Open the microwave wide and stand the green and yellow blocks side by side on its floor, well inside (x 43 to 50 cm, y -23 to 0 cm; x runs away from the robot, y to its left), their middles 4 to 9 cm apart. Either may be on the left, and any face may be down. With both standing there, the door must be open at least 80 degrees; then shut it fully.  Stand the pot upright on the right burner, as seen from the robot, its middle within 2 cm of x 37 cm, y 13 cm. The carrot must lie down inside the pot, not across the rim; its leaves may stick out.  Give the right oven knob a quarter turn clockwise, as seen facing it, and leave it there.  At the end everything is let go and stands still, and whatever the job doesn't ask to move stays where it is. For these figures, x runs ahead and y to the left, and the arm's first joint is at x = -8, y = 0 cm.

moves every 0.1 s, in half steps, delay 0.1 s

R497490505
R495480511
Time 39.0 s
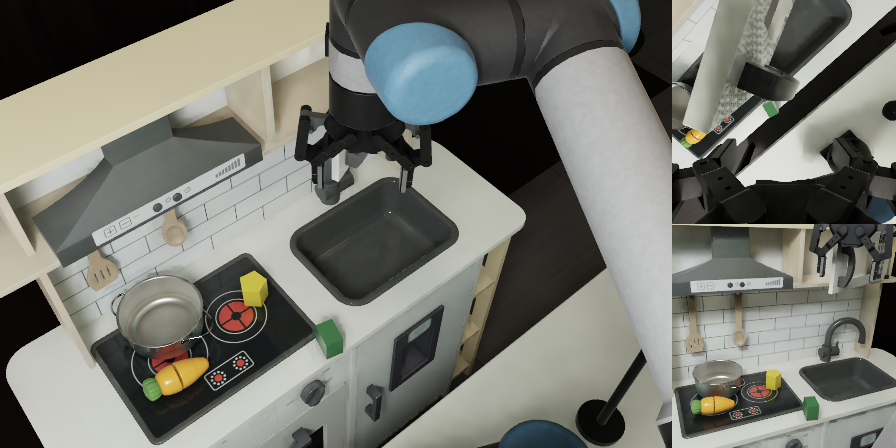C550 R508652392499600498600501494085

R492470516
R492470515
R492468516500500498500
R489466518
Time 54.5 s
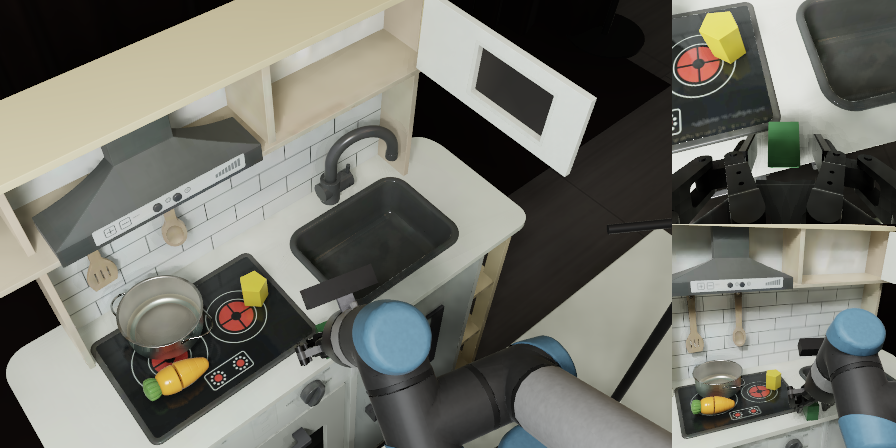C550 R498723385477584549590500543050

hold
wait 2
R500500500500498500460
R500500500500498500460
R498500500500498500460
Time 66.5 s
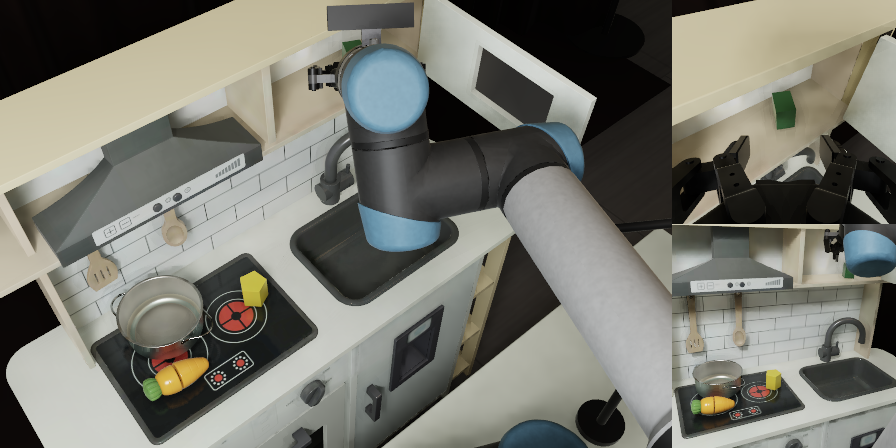C550 R506651434491559580599500511063

R413672315488442497500
R413696290486436499500
R430660328490448499500
R434672312490444499500
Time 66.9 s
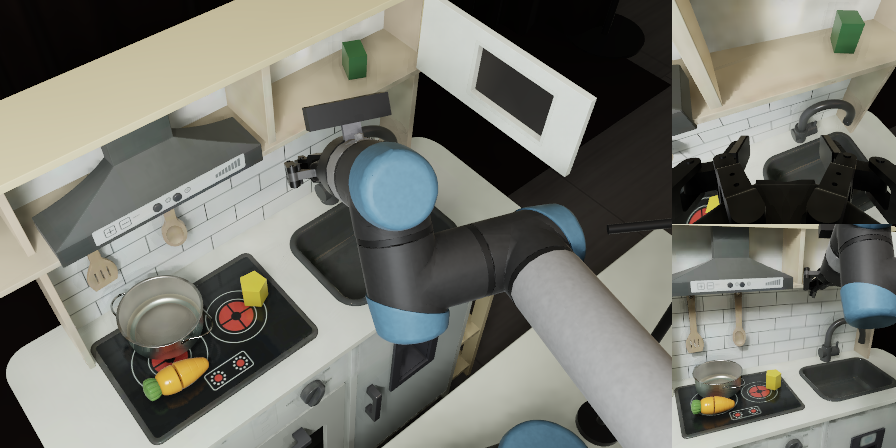C550 R495672412473564572594500535063

R444664321492448500500
R456640347492456500500
R469602387494468499500
R483564430496480499500
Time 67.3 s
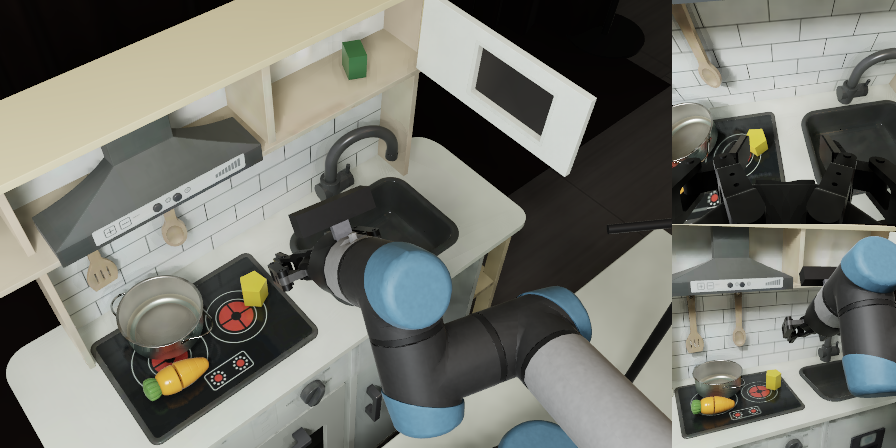C550 R489689392460566563585501552063

R491536463498488500500
R497518481500494500500
R498510491
R499506496
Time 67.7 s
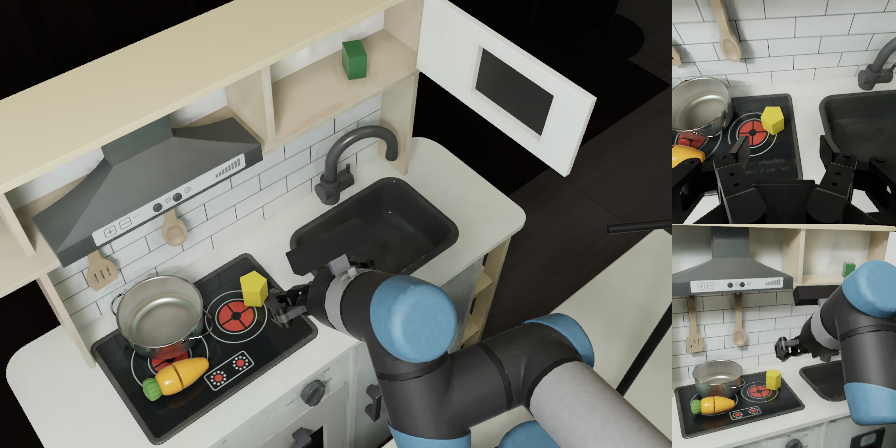C550 R488693388457567561583502556063

R499504498
hold
hold
hold
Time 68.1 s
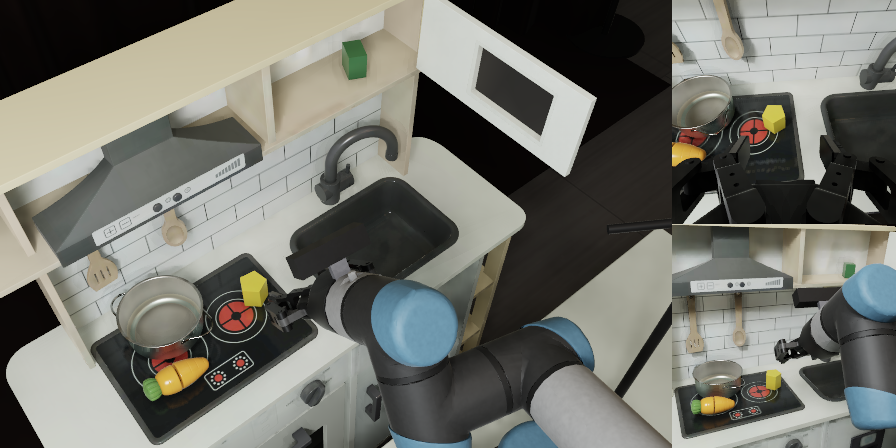C550 R488694388457566561582502557063

hold
hold
R496508507500498500500
R489518512502494500500
R483524518502492500500
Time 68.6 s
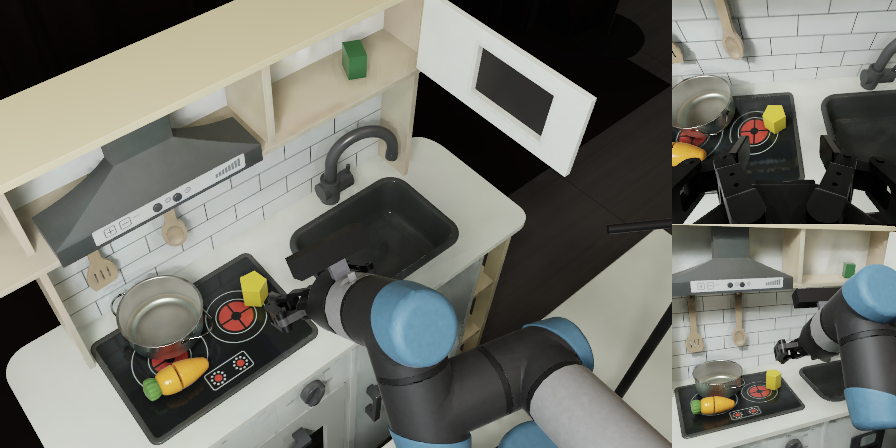C550 R487694388457566561582501557063

R483526518502492500500
R482530520501490502500
R480532522501490502500
R480534524503490503500
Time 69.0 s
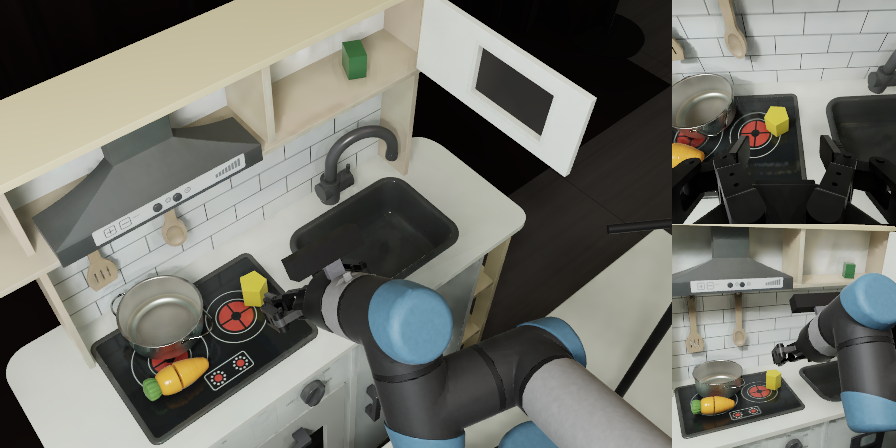C550 R485697390454566560580501560063

R478534523503488503500
R478536523504488501500
R477536525504488501500
R477536525504488501500
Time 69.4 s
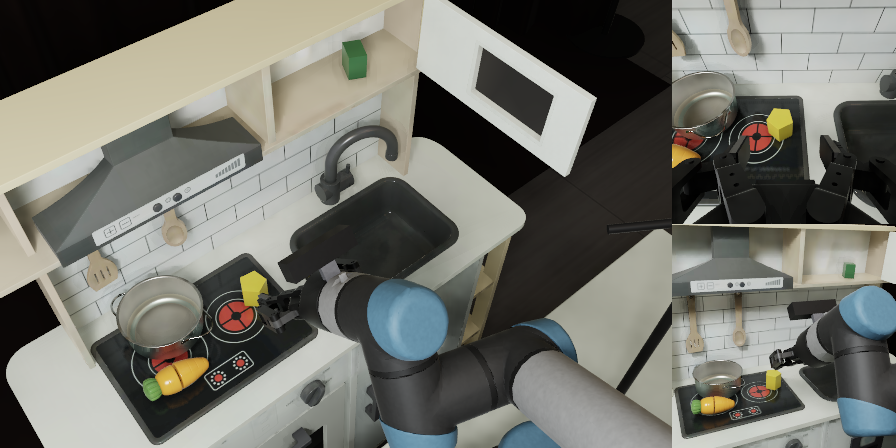C550 R482702393450564558577501564063

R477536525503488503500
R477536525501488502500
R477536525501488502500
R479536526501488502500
